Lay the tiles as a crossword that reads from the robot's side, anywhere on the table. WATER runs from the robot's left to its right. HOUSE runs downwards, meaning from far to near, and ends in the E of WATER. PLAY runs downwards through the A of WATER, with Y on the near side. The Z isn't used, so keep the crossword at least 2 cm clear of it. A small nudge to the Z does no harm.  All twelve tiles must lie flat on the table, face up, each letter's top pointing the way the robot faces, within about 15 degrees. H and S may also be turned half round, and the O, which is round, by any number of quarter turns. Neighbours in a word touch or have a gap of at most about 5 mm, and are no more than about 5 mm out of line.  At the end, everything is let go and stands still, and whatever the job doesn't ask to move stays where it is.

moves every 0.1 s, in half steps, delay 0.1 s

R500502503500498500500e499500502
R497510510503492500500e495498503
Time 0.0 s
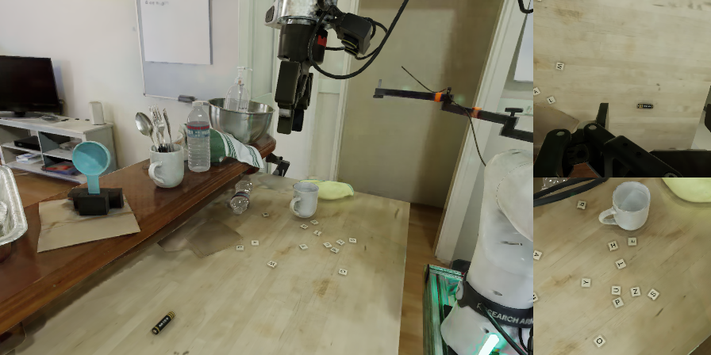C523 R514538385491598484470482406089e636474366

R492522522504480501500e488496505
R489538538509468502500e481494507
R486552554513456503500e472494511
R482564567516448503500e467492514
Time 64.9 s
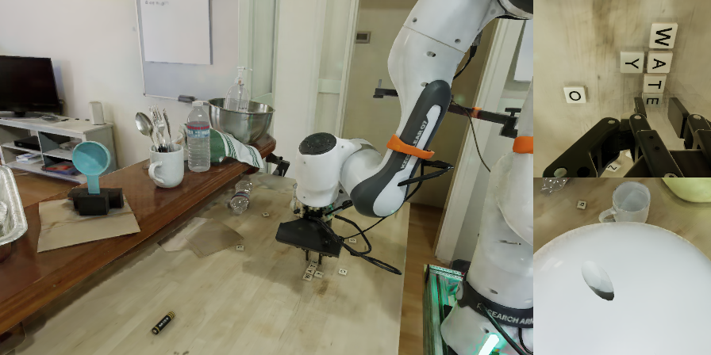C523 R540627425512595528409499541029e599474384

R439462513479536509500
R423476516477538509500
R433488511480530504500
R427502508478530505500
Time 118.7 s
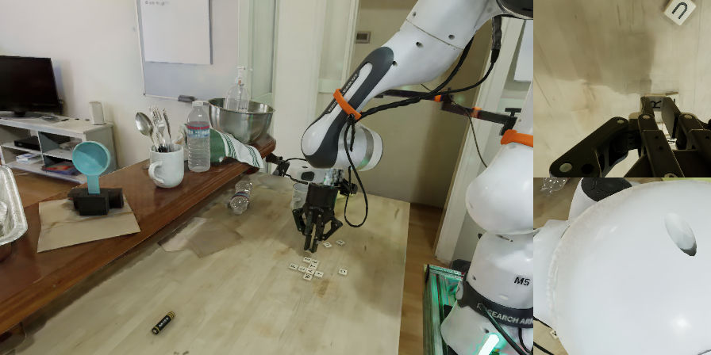C523 R538624429487597478584499446017e601474386

R528502501503472500490
R523506501502482501490
R520512501502488501490
R520516501502492501490
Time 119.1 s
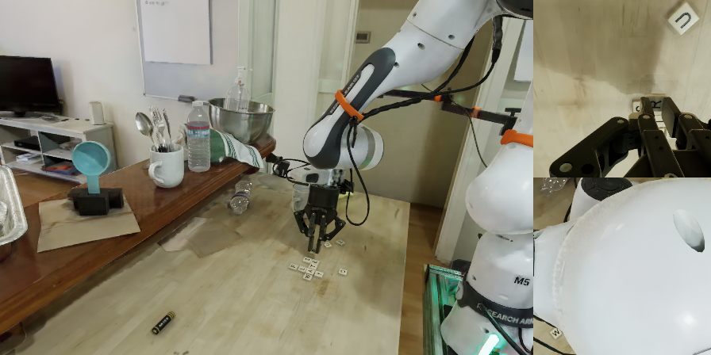C523 R540624429490597478590499457017e601474387

R519514503502494501490
R516510506503494500490
R515506507504494501490
R513504509504494501490
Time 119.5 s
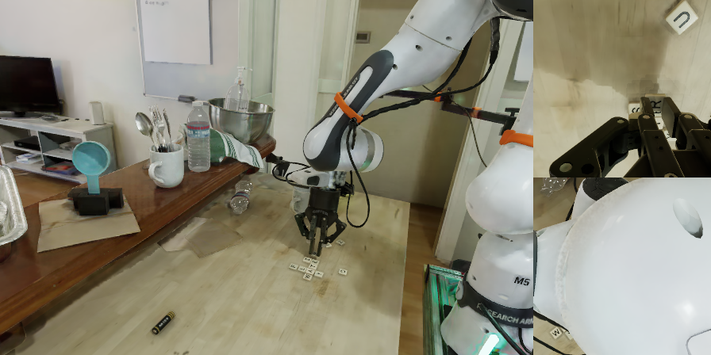C523 R540626428491597476591498458017e600474388

R512502510504494501490
R512502510504494501490
R511502509504496501490
R510502506
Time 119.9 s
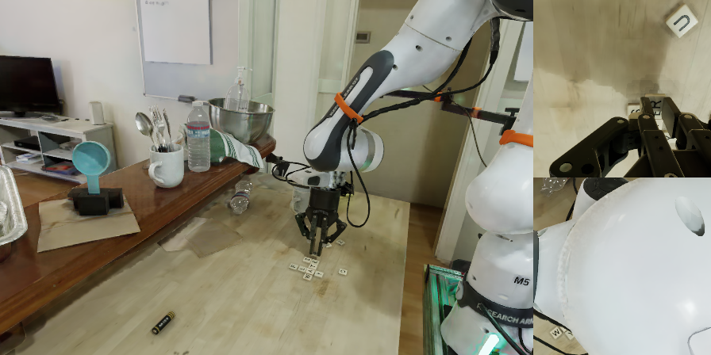C523 R541626429491597477591499459017e600474388

R507502501
R504500498
hold
hold
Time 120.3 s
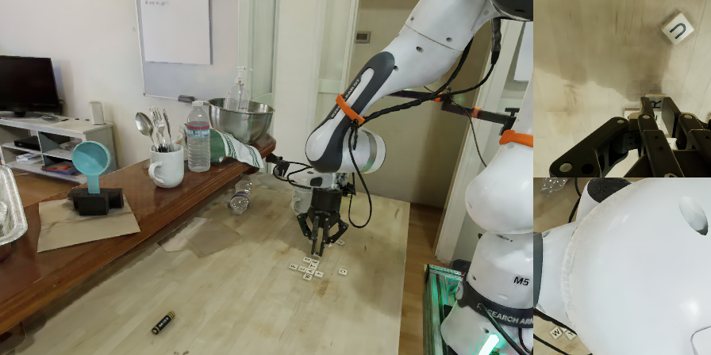C523 R542626429491597477592499460017e600474388

hold
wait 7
R500506497
R498512496
R498514496
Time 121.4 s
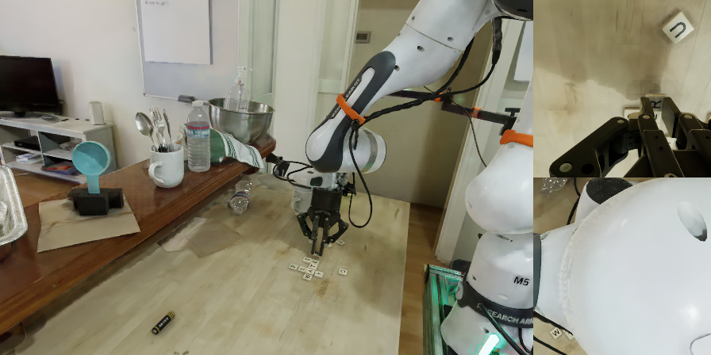C523 R542626429491597478592500461017e601474388

R497514495
R498516493
R497514495
R495514496
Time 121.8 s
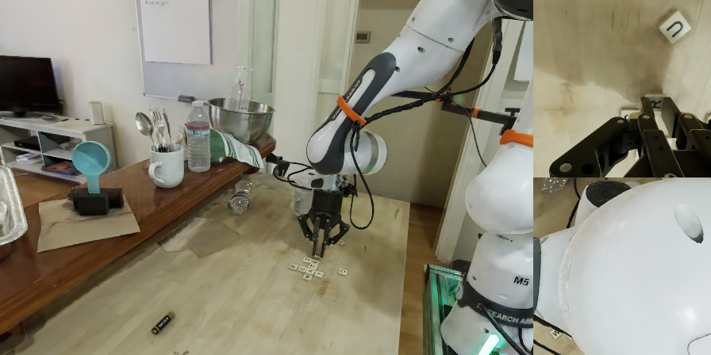C523 R543627429491597478592500461017e601474388

R491512498
R491510498
R491510498
R491510498
R491510498
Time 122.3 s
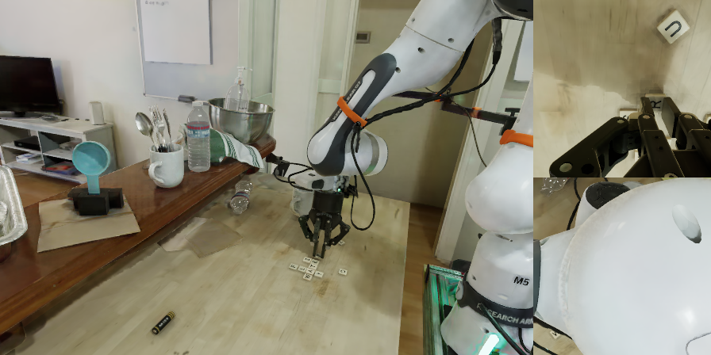C523 R543627428491597479592500461017e600474388

R493508499
R492504501
R493500502
R492498503
